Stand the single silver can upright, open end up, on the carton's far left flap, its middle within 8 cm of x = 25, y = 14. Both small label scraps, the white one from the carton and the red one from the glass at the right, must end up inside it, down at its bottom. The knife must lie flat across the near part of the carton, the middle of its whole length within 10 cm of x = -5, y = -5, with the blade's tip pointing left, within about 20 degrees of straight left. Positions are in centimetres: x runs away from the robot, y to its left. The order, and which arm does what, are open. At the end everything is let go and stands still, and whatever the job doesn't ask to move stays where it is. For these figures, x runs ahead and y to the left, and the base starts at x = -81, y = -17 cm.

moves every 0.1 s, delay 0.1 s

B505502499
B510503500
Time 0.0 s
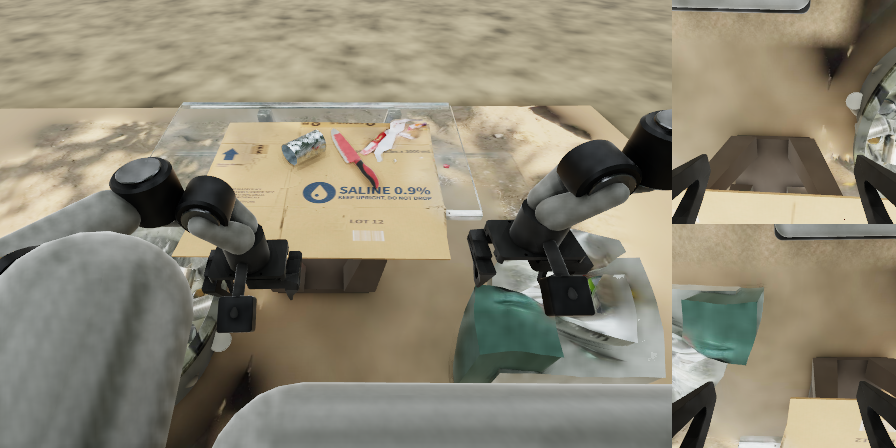C546 R562605319503600498400503503089e620539262 L469616322503600499400503499089e408558263

B514505500
B517506500
B518506500
B518506500
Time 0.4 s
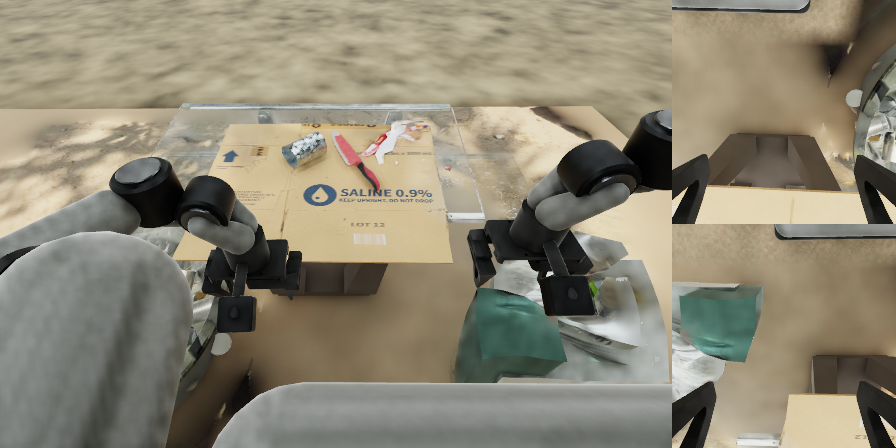C546 R564606323503600498400503501089e622540266 L471617324503600499400503498089e411559264

B518506500
B518507500
B518507500
B518507500
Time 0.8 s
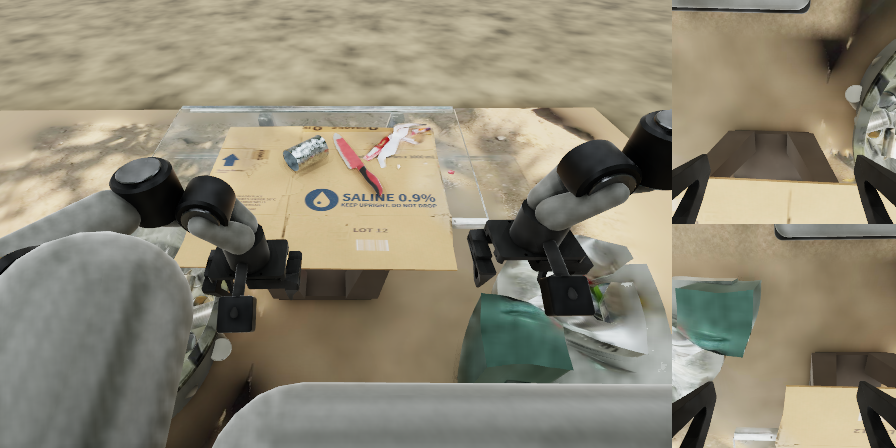C546 R563608320503600498400503502089e621542262 L470619323503600499400503499089e409561263

B518507500
B518507500
B518506500
B518506500
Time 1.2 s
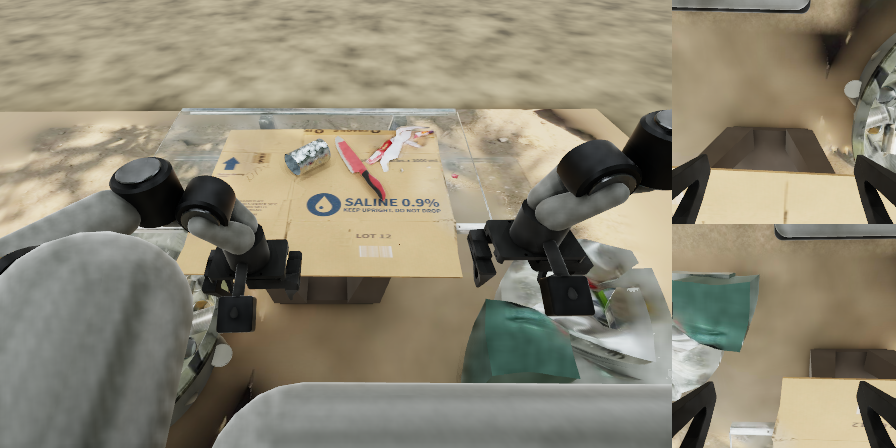C547 R561603318503600498400503502089e619537260 L468614320503600499400503499089e408557261

B518506500
B518507500
B518507500
B518507500
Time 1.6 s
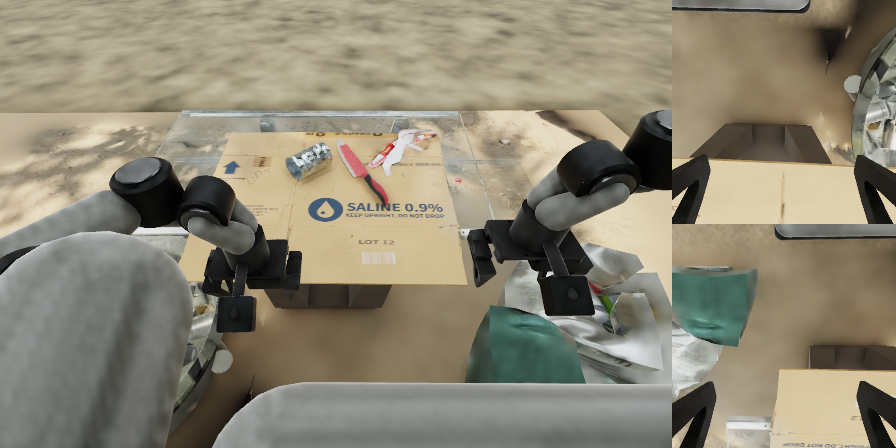C546 R564605320503600498400503502089e622539262 L471616322503600499400503498089e411558261

B519507500
B519506500
B519506500
B518506500
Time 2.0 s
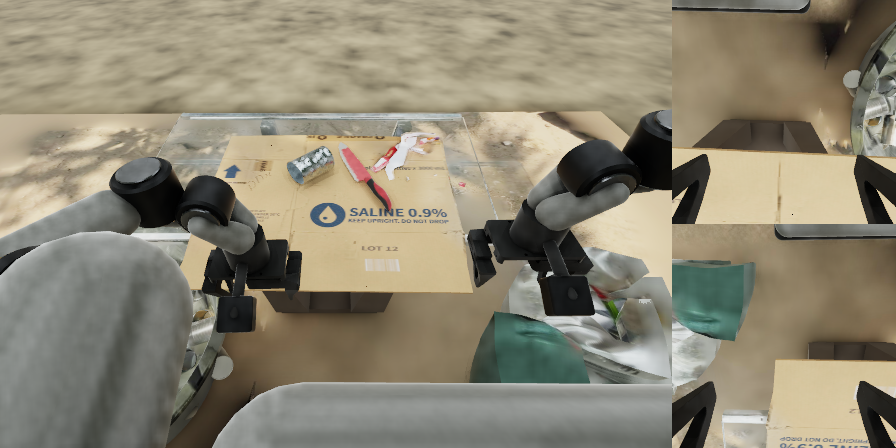C546 R563606320503600498400503502089e621540262 L470617322503600499400503499089e409559262

B518507500
B518507499
B518507499
B518507500
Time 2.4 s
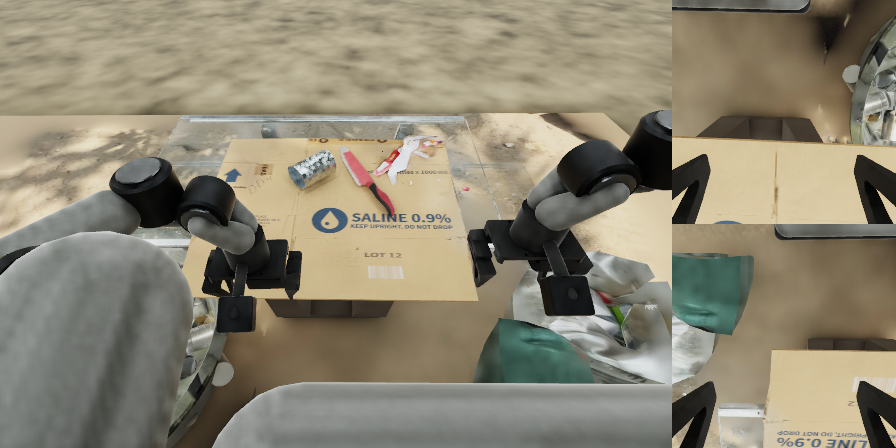C546 R563606323503600498400503500089e622541267 L470617324503600499400503497089e410560263

B518507500
B518506500
B518506500
B518506500
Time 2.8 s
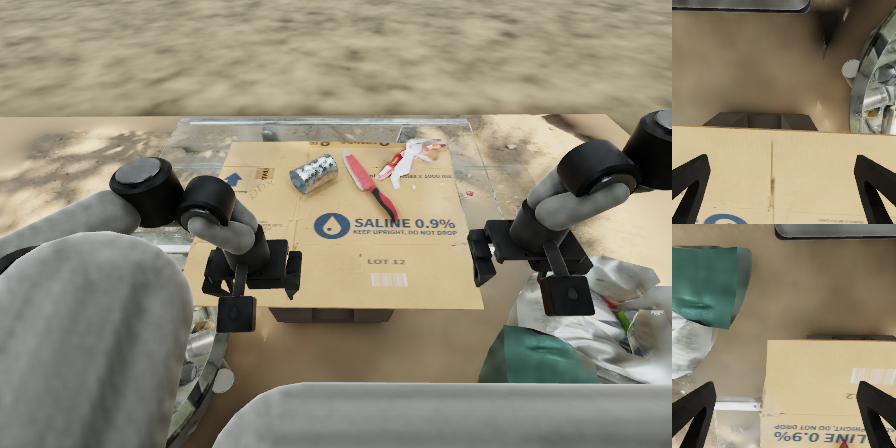C546 R563603322503600498400503503089e620538264 L470615325503600499400503500089e409557266

B518507500
B518507500
B518507500
B518507500
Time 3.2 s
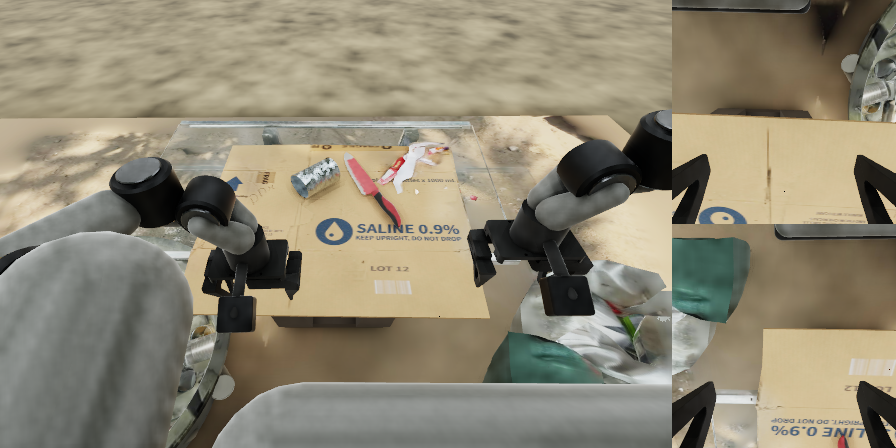C546 R564607315503600498400503503089e622542257 L471618318503600499400503499089e410561258

B518507500
B518506500
B518506500
B518506500
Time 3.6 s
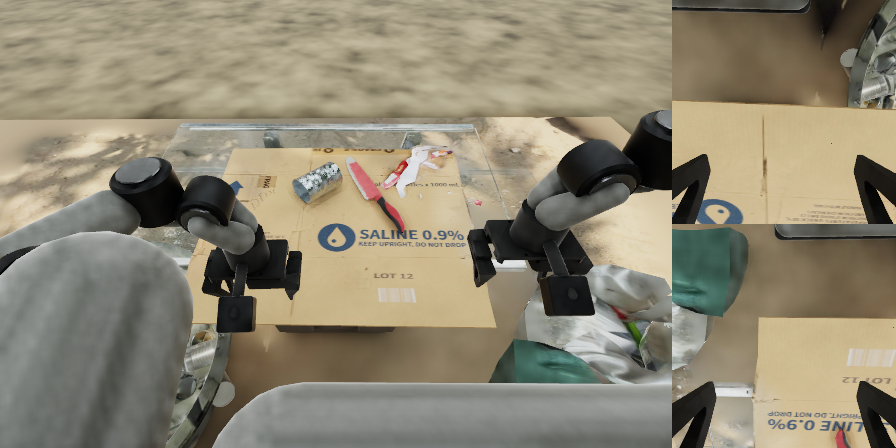C546 R563604321503600498400503502089e621538263 L470615323503600499400503498089e409557263

B518507500
B518507500
B518507500
B518507500
